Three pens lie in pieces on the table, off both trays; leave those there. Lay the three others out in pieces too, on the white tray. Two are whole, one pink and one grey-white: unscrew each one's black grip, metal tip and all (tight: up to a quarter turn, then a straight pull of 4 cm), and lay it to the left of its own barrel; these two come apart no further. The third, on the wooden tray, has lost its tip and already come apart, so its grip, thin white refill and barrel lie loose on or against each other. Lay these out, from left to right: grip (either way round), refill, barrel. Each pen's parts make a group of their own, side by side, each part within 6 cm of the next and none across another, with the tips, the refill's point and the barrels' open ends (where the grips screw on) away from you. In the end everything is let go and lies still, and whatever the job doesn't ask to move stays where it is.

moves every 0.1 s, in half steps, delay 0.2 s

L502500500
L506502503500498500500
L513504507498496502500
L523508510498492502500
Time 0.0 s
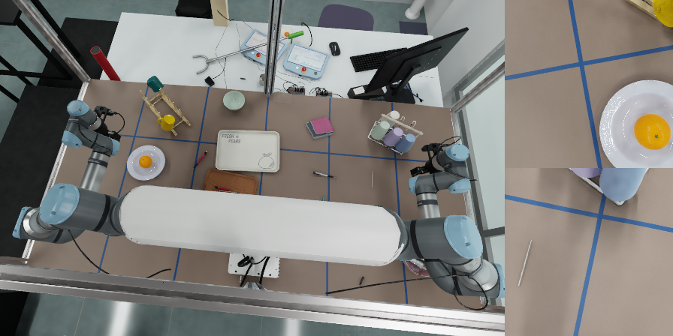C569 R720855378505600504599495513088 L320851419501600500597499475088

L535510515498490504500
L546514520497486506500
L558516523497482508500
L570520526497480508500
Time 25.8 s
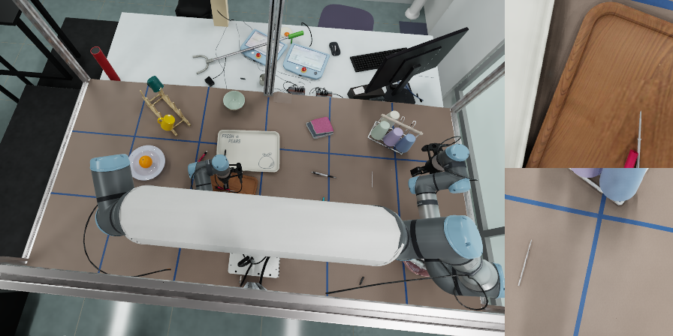C569 R720855378505600504599495513087 L468901378500600500517500401020

L499500492500508500500
L499500492500508500500
L499500490500506500500
L499500492
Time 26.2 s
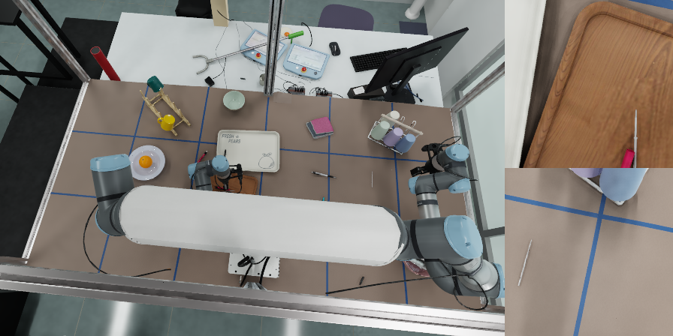C569 R720855378505600504599495513087 L468901377500600500514500401020

L498500494
hold
hold
hold
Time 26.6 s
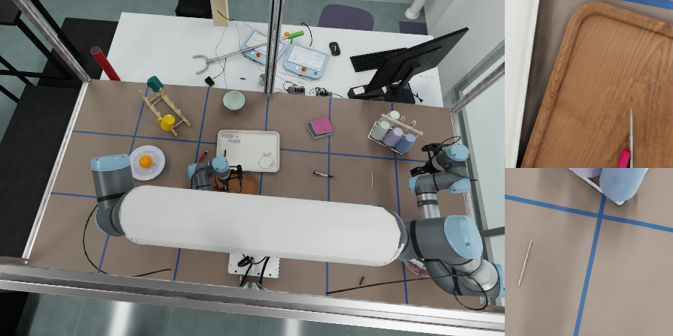C569 R720855378505600504599495513087 L468901377500600500512500401020

hold
L507504493500500500510
L517506485500500500510
L526508478500500500510
L532508475500500500510
L526506480
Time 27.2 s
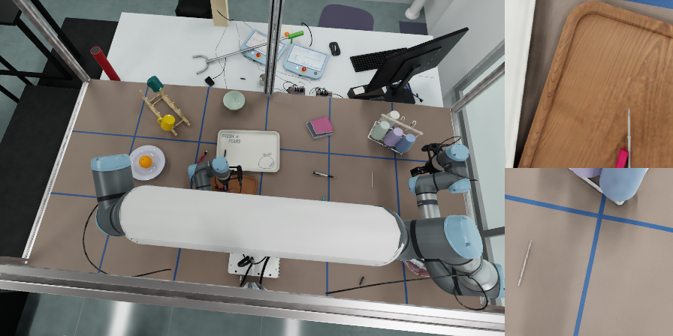C569 R720855378505600504599495513087 L469901375500600500512500401028

L526506480
L525508482
L525508482
L523510482
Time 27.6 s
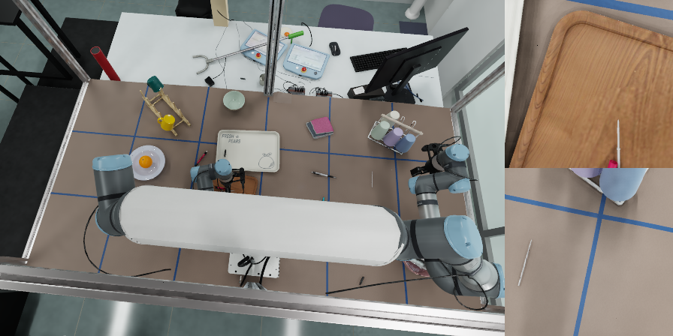C569 R720855378505600504599495513087 L472902373500600500511500401030

L521510484
L521510484
L519510486
L515512489
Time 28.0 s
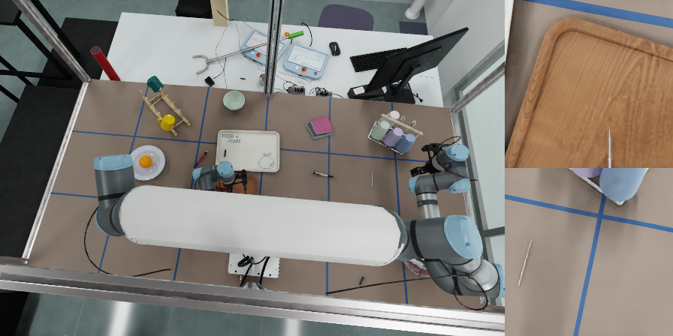C569 R720855378505600504599495513087 L474903371500600500511500401030

L513514491
L509514493
L510514495
L508514497500498500500
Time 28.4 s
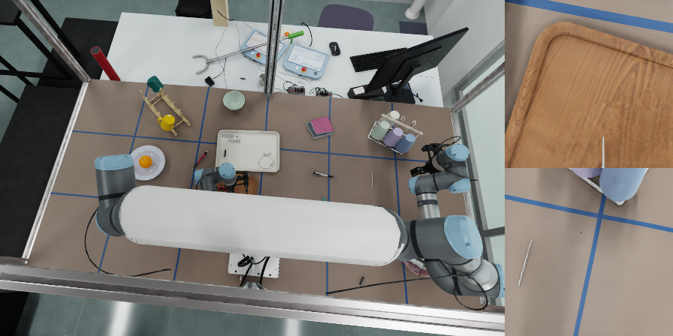C569 R720855378505600504599495513087 L476905369500600500511500401030

L508512497
L506510498
L506510499
L504510500
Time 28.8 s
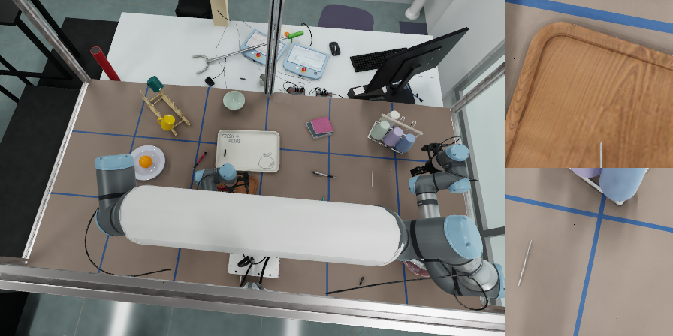C569 R720855378505600504599495513087 L476906369500600500512500401030

L504510500
L504510500
L502508500
L502508500
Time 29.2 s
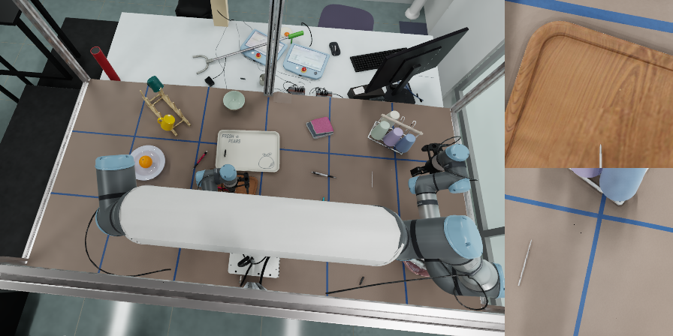C569 R720855378505600504599495513087 L477907369500600500512500401030

L502508502
L502508502
L502510502
L502508500
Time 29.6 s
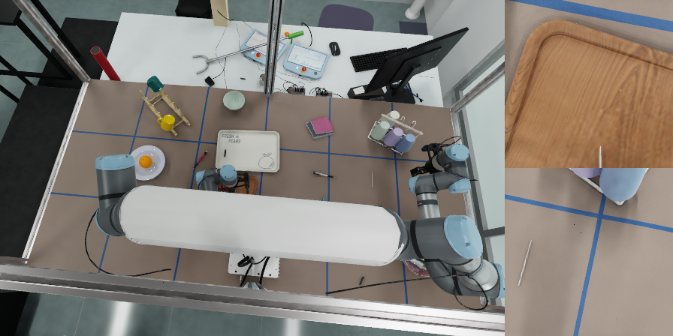C569 R720855378505600504599495513087 L477908369500600500512500401030

L504508500
L504508500
L504506500
L502504502
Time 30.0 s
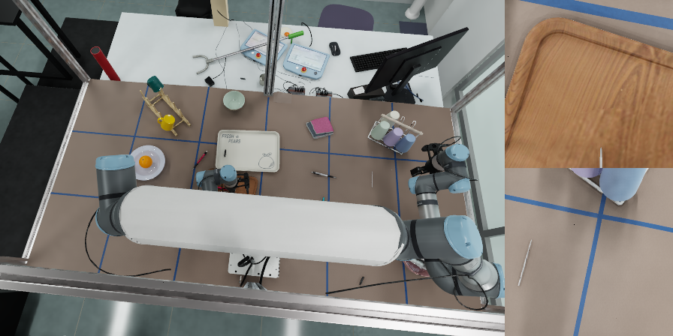C569 R720855378505600504599495513087 L477909368500600500512500401030

hold
hold
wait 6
L500500500500500500470
L500500500500500500471
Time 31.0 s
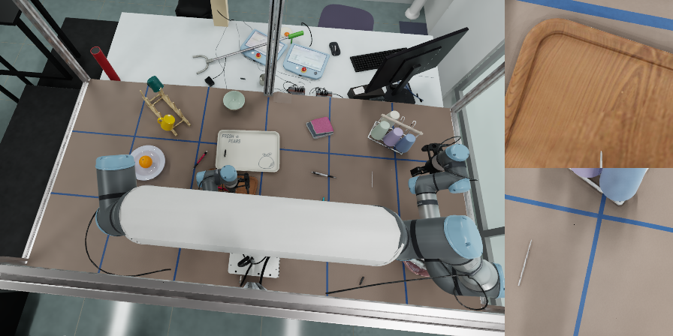C569 R720855378505600504599495513087 L477910369500600500512500401030

L500500500500500500470
hold
L498494500500500500484
L498494500
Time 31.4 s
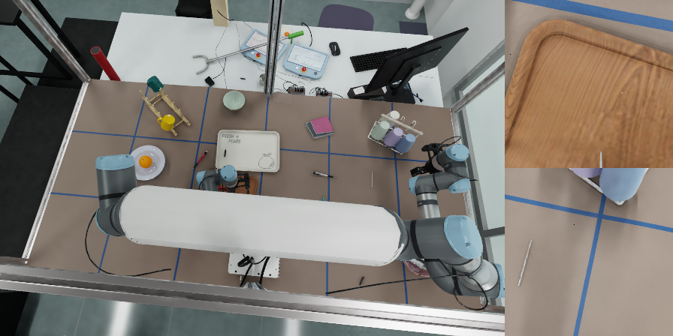C569 R720855378505600504599495513087 L477910369500600500512500401003

L498494500
L498496498
hold
hold
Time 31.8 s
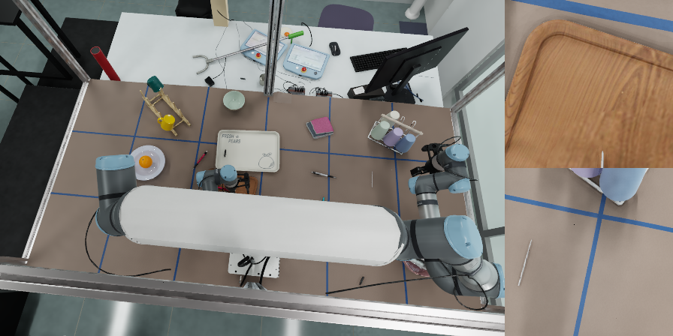C569 R720855378505600504599495513087 L477909369500600500512500401003

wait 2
L500490500
L502478500
L502468500
L500460500
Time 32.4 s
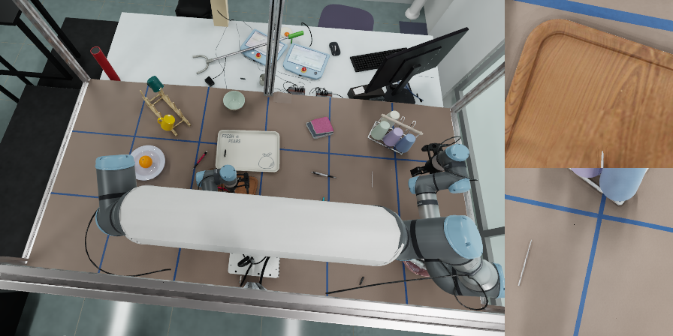C569 R720855378505600504599495513087 L477908368500600500512500401003

L500466502
L500476502
L500486502
L500494502
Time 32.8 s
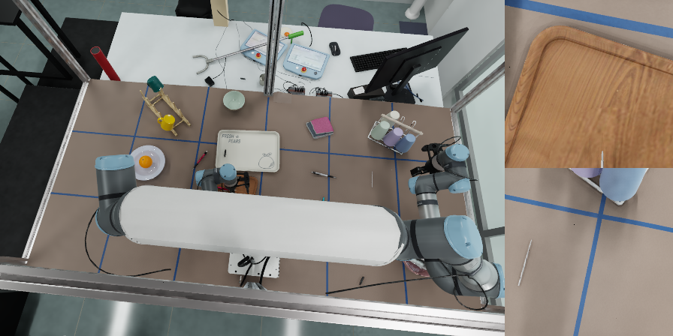C569 R720855378505600504599495513087 L477904368500600500512500401003

hold
hold
hold
hold
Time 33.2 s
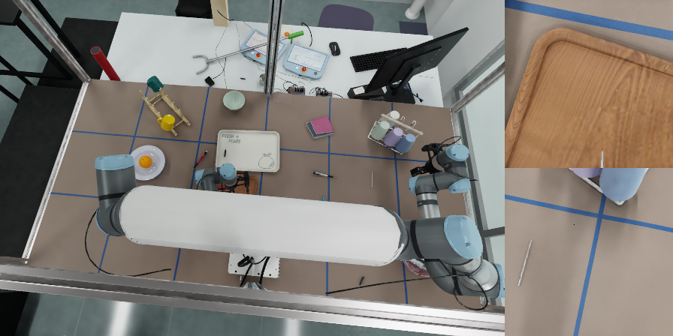C569 R720855378505600504599495513087 L477903368500600500512500401003

R488504501500502500460 L499500512500492500498
R478508502500506500460 L498498522500486500498
R466512501500508500460 L497498532500478500498
R460514501500510500490 L497498540500474500498
R456514502500510500460 L498498544500472500498
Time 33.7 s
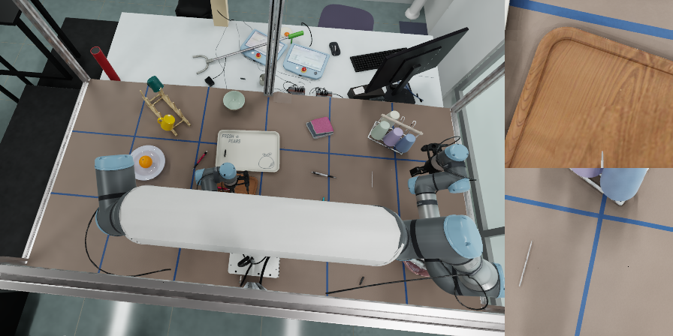C569 R718856378505600503599495511079 L477903370500600500516500401003

R456514502500510502464 L498498546500472500498
R454514502500510502479 L498498546500472500498
R454516502500510502479 L498496548500472500498
R452516502500510502483 L498496548500472500498
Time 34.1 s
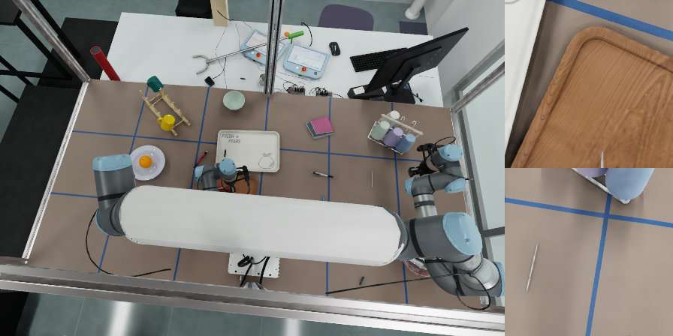C569 R713857378505600503600495507043 L476903375500600500527500404003

R452516502500510500494 L496496549500472500498
R452516502500512500500 L496498549500472500498
R454516502500512500500 L496498547500470500498
R454516502500512500500 L496498547500470500498
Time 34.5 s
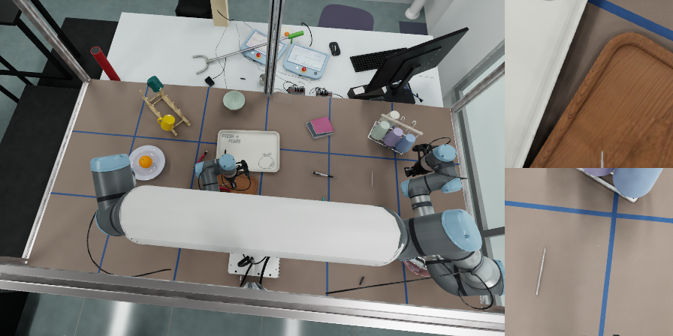C569 R707859379504600503600496503026 L475902381500600500538500407003

R454516502500510500500 L498496546500470500498
R454514502500510502500 L498496548500470500498
R452514502500510502500 L498496548500472500498
R452514502500510502500 L498496548500472500498
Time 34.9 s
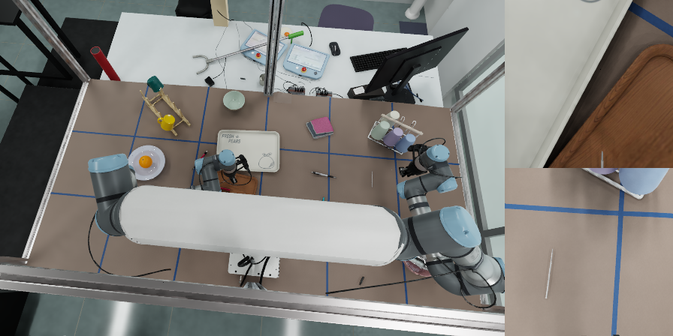C569 R702861379504600503600496498026 L475902387500600500549500413003

R452516500500510500500 L496498549500472500498
R454516500500512500500 L496498549500472500498
R454516500500512500500 L496498549500470500498
R454516502500512500500 L498496548500470500498
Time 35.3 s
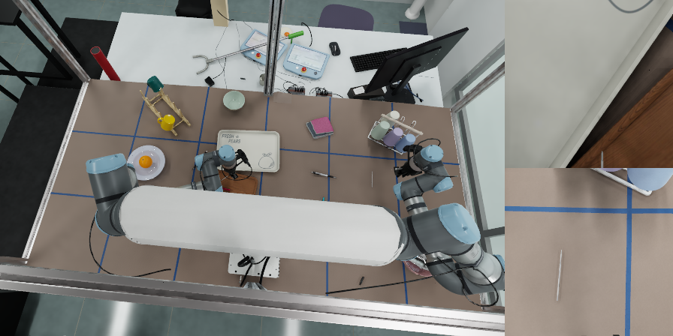C569 R696863379504600502600496493026 L474902393500600500559500419003

R454516502500510502500 L498496548500470500498
R452516502500510502500 L498496548500470500498
R452514502500510502500 L496496547500470500498
R452514504500510502500 L496496547500472500498
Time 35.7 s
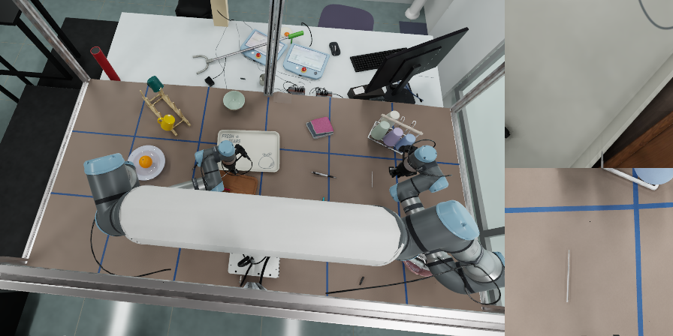C569 R691865379504600502599497488026 L474901398500600500568500427003

R452514504500510500500 L496496547500472498498
R452514504500510500500 L498498548500472498498
R452516502500510500500 L498498548500472498498
R452516502500510502500 L498498548500470500498
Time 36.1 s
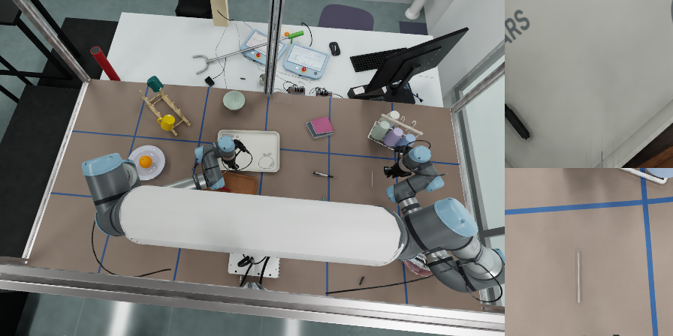C569 R685867379503600502599497484026 L473901404500600500576500435003

R452516502500512502500 L498496548500470500498
R452514504500512502500 L496496549500470500498
R452514504500512502500 L496496549500472500498
R452514504500512500500 L496496549500472500498
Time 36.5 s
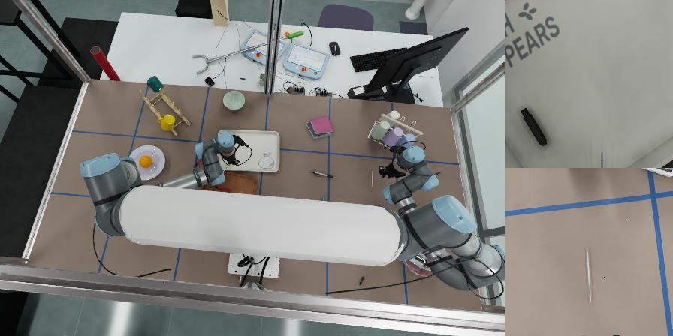C569 R680869379503600502598497480026 L473900410500600500584500445003

R450514504500510500500 L496496549500472500498
R450516502500510500500 L498496548500470500498
R450516502500510500500 L498498548500470500498
R452516502500510502500 L498498548502470500498
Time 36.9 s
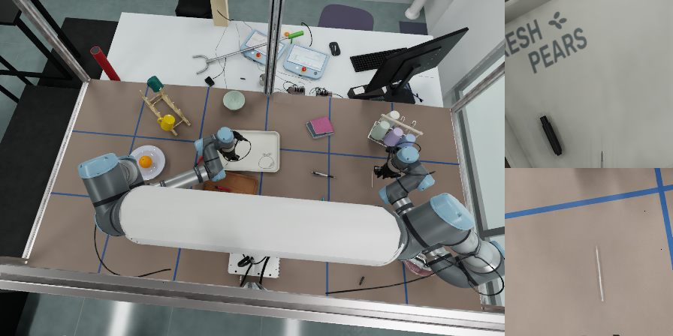C569 R674871380503600501597498475026 L472900415500600500589500455003

R452514502500510502500 L498498548502472500498
R452514502500510502500 L498500548500472500498
R452514504500510502500 L498502546500472500498
R462512503500508500500 L497502536500478500498
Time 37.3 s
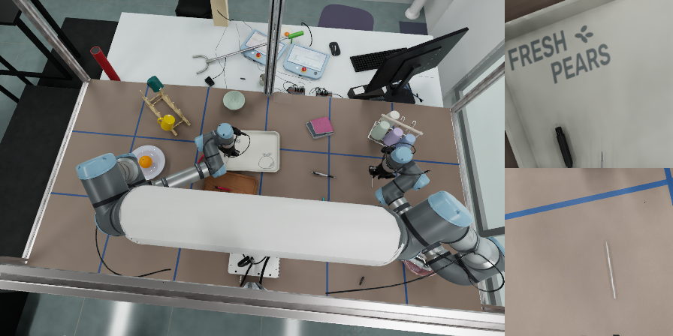C569 R669873380502600501596498471026 L471900421500600500594500466003

R464510503500508500500 L499506534500478500498
R468510503500508500500 L499508532500480500498
R470508503500506500500 L498510528500482500498
R470510503500506500500 L500512526500482500498
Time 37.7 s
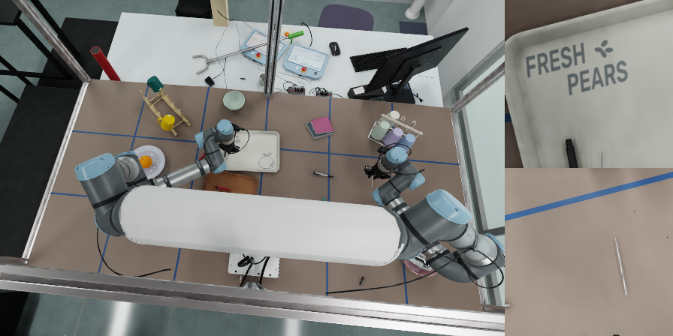C569 R664874380502600501594498467026 L471900426500600500597500476003

R472508502500506500500 L500514524500484500498
R472508500500506500500 L500516520500484500498
R474508500 L500516518500486500498
R476506500500506502500 L501516514500488500498
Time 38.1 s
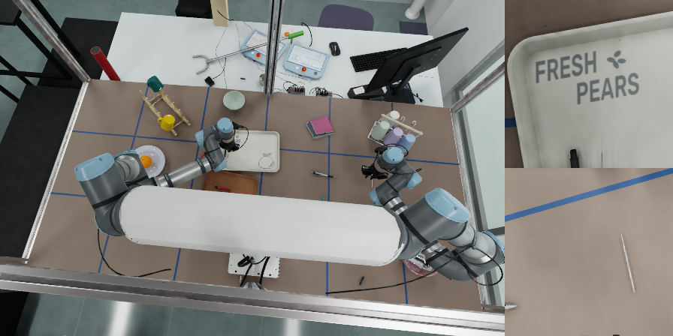C569 R661875380502600501594498465026 L471902429500600500599500483003

R478506502 L501516512500490500498
R480506502 L501516508500492500498
R482506502500504500500 L502514506500492500498
R484506501 L502514506500494500498
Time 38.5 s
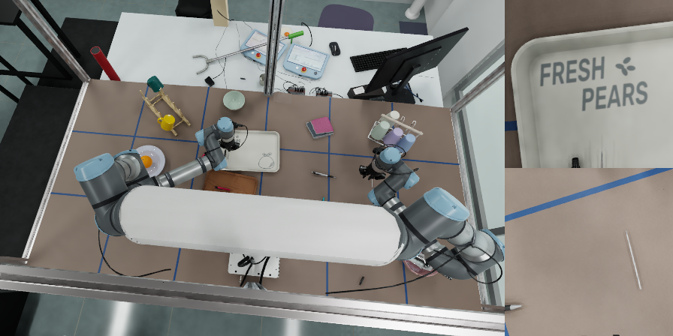C569 R658876380502600501593499463026 L470904430499600500599501488003

R486504501 L502512504500494498498
R488504501 L502512502
R490502501500502500500 L502510502
R490502501 L502510500
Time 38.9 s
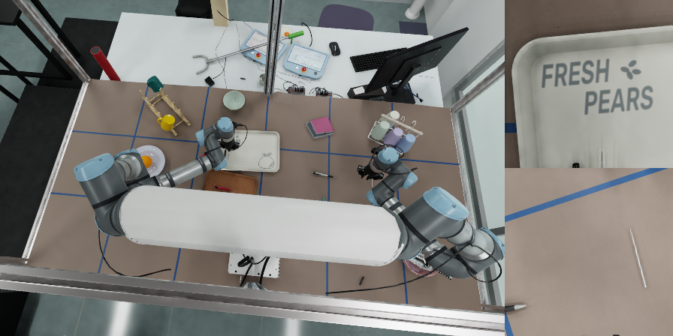C569 R656877380502600501592498462026 L470905431500600500600500490003

R490502501 L502510500
R490502501500502502500 L502510500
R490502501 L502510498
R490502501 L504510498
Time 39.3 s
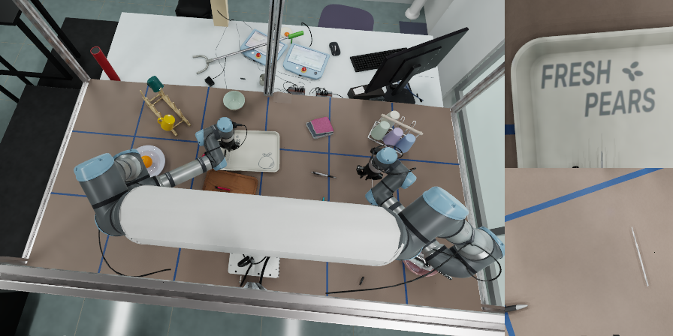C569 R655877380502600500592498461026 L470906431500600500600500491003

R490504501500502500500 L504510498
R490504501 L504510496
R492504501 L504512496
R492504501500504500500 L504512496
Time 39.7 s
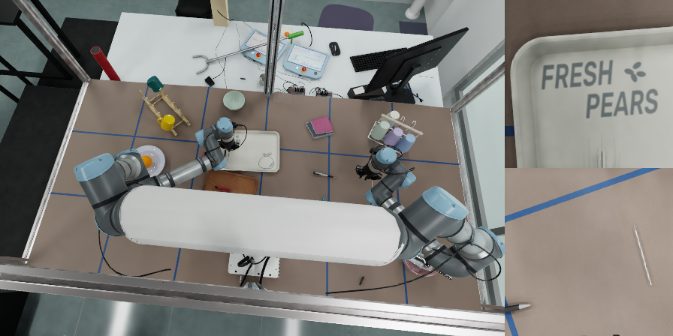C569 R654877381501600501592499460026 L470907431500600500600500491003

R492502501 L504512498
R492502501 L504510498
R494502501 L506508498
R496502500 L506506498
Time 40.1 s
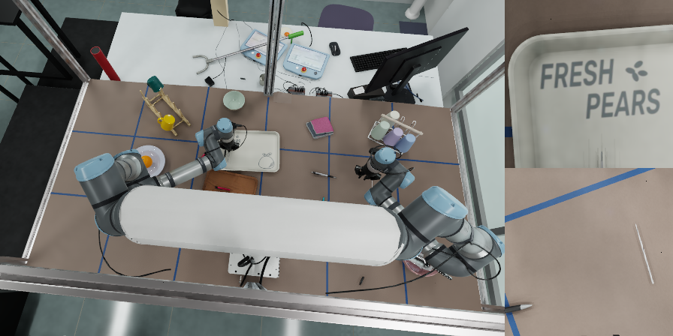C569 R653878381501600500591499459026 L470908431500600500600500491003

L506504498
L504502498
L504502496
L504502496
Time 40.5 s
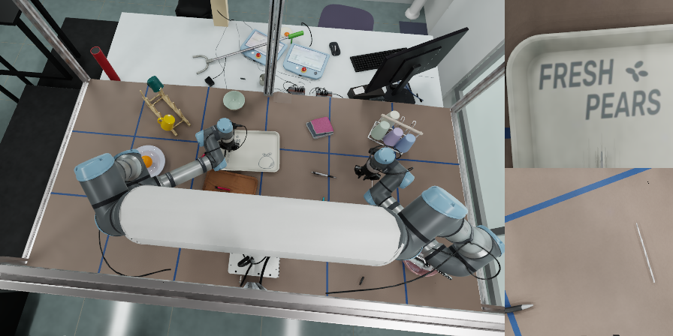C569 R653878381501600501591499459026 L470909431500600500600500491003

L504502498
hold
hold
hold
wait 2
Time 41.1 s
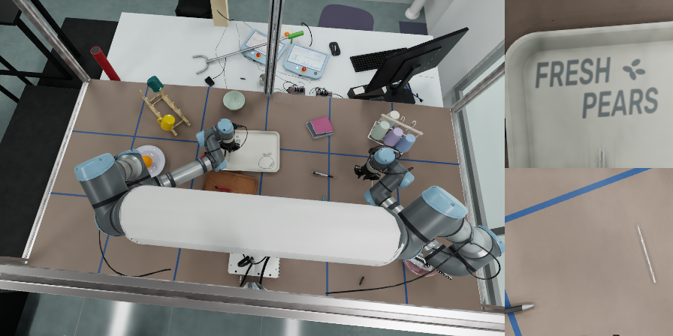C569 R653878381501600501591499459026 L471909431500600500600500491003

L498500500500500502518
L498498500500500502518
R496500500 L498488500500500502518
R492502501 L498476500500500500518
R488504501500502500500 L500466498500506500506
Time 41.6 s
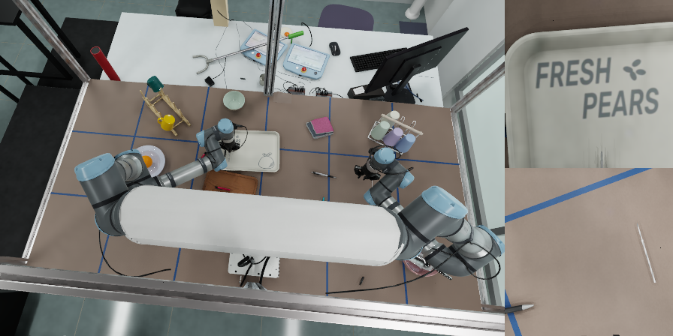C569 R653878381501600501591499459026 L470909431500600500600500491014

R484504501 L498458496502510500500
R484506501500504500500 L493458491500520500500
R484506501 L491460483500528500500
R484506499500506500500 L490464477500534500500
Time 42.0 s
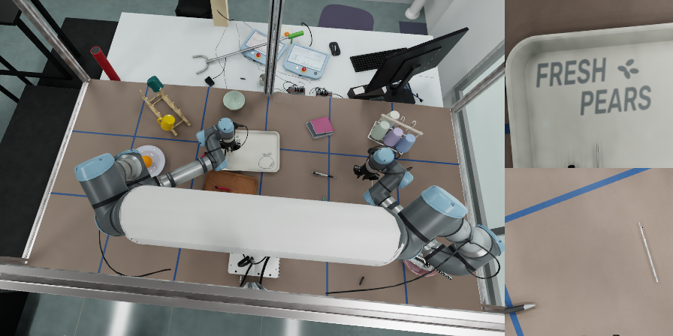C569 R651878381501600501591499458026 L471905430500600500599500488021

R482506500 L489470469500538500500
R482506500 L487476465500538500500
R482506502500504500500 L487482459500540500500
R482504502 L488490455500540500500
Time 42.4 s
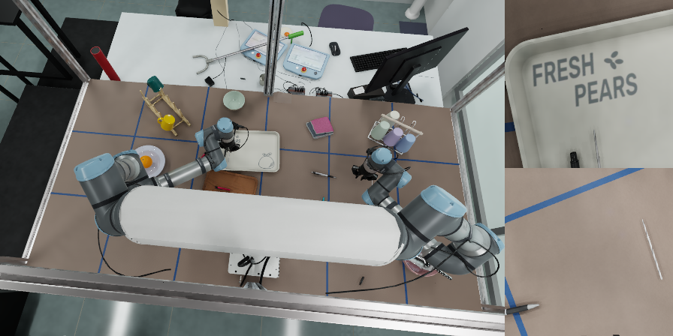C569 R650879381501600501590499456026 L470901428500600500597500474020

R482504502500504500500 L488492453500540500500
R484506499 L488496453500542500500
R482506500500506500500 L488498453500542500500
R482506500 L486500453500542500500
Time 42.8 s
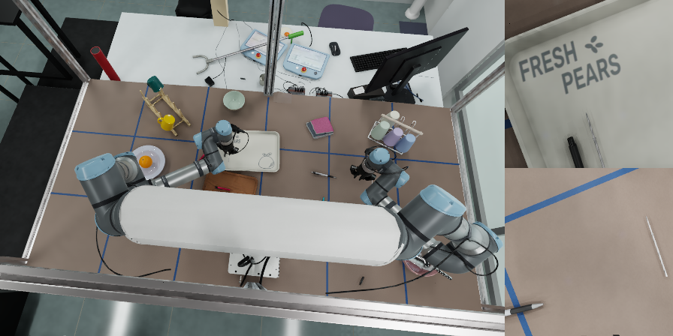C569 R648880381501600501589499455026 L469899422500600500591500458020

R482506502 L486502453500542500500
R482506502500504500500 L486502453500540500500
R482506502 L488502453500540500500
R484506499500504500500 L488502453500540500500
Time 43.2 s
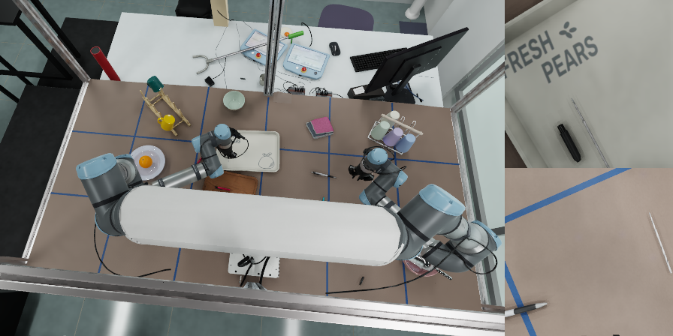C569 R645880381501600501589499454026 L468899417500600500582500443020

R484506499498506502500 L488502453500540500500
R484506499 L488502453500542500500
R484506499 L488502453500542500500
R482506500500504500500 L488502453500542500500
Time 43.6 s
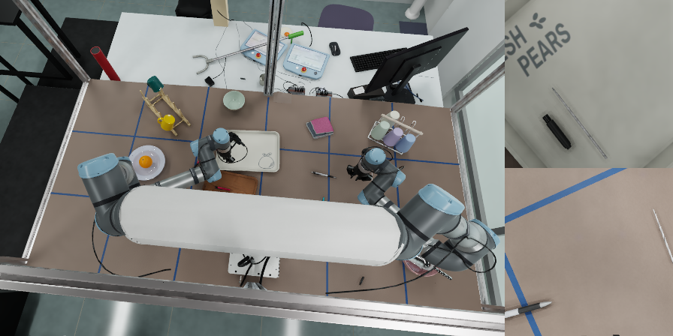C569 R644881381501600500588499452026 L467899411500600500572500430020

R482506500 L486502451500542500500
R482506502500504500500 L486502451500540500500
R482506502 L486502451500540500500
R482504502500504500500 L488502453500540500500
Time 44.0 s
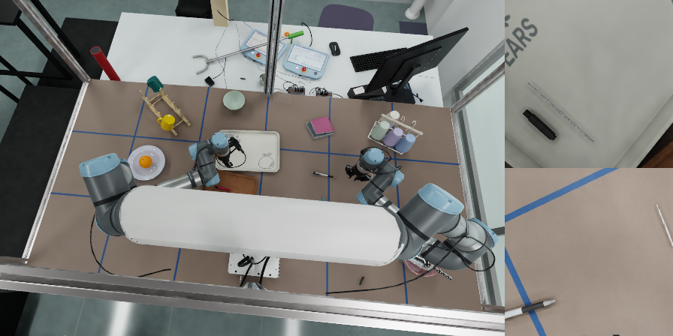C569 R642882381501600500587499451026 L465899406500600500558500419020

R484506501500506500500 L488502453500540500500
R484506499 L488502453500542500500
R484506499 L488500453498542500500
R484506499 L488500453498542500500
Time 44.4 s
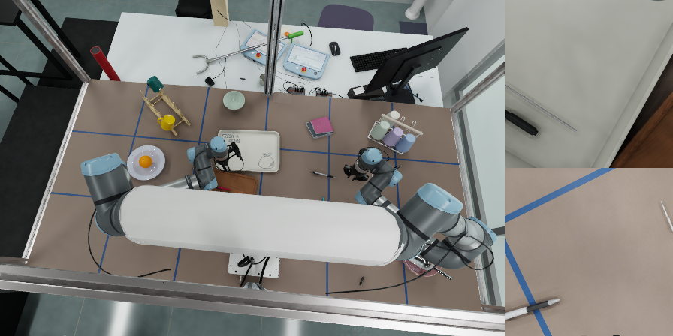C569 R639882381501600500586500449026 L464900400500600500544500410020

R484506499500504500500 L488500453500540500500
R484506501 L488502453500540500500
R484506501500506500500 L488502453500540500500
R486506501 L489502463500532500500
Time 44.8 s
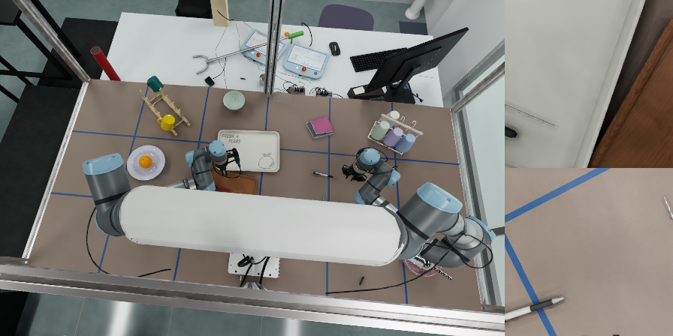C569 R637883381501600500585500448026 L463900395500600500528500404020

R488506499 L491500467500530500500
R488506499 L491500469500528500500
R490504499 L492500471500526500500
R490504501500502500500 L492500471500526500500
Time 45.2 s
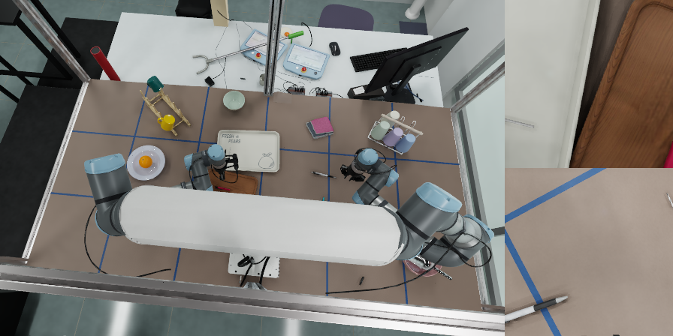C569 R636884381501600500584500446026 L462900390500600500514500401020

R490504501 L492502473500524500500
R490504501 L492502473500522500500
R492504501498502500500 L494502476500520500500
R492504499 L494500478500518500500
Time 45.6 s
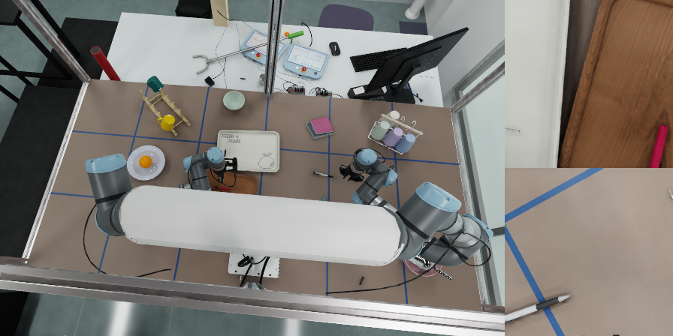C569 R635884382500600500584500446026 L461900387500600500504500400020

R494502499 L494500480500518500500
R494502499500502500500 L494500480500516500500
R494502499 L495500482500514500500
R494502499 L495500484500514500500
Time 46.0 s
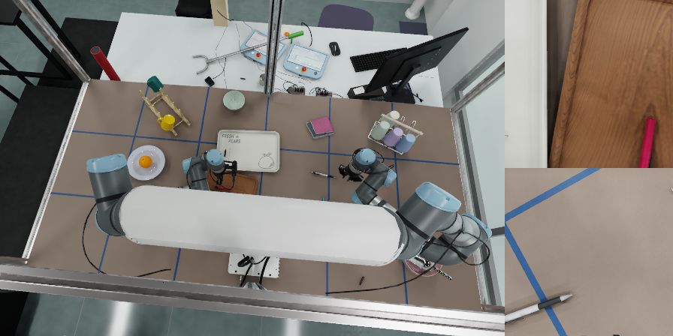C569 R634884382500600500584500446026 L461900384500600500496500400020

R494502501500502500500 L495500484500512500500
R494502501 L495500488500510500500
R494500501 L497500488500510500500
R496502500 L497500490500508500500
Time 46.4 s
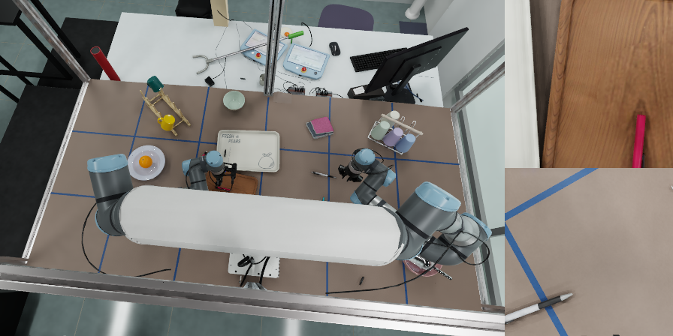C569 R633885381500600500583500445026 L460900382500600500491500400020

L497500490500508500500
R498502500 L497500490500508500500
R498502500 L495500490500508500500
R496500500 L495500490500508500500
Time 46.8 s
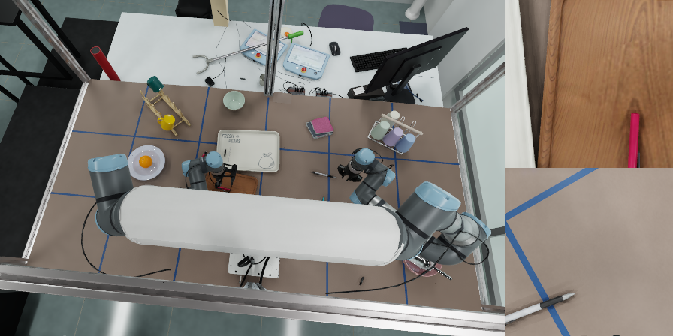C569 R633885382500600500583500445026 L460900381500600500488500401020

R496500500500502500500 L495500490500508500500
L495500490500506500500
R498500500 L497500492500506500500
R498500500 L497500492500506500500
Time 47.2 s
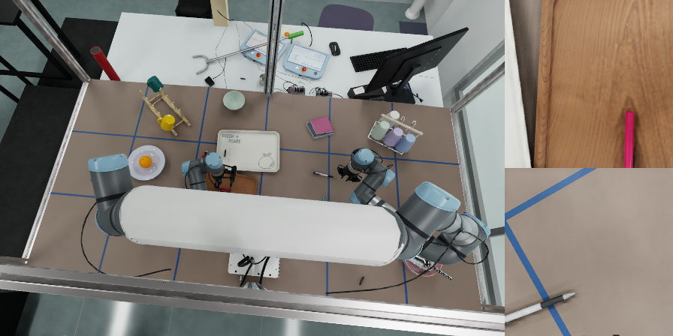C569 R632885382500600500583499444026 L460900380500600500484500401020

R498500500 L497500492500508500500
L497500492500506500500
L498500494
L498500496
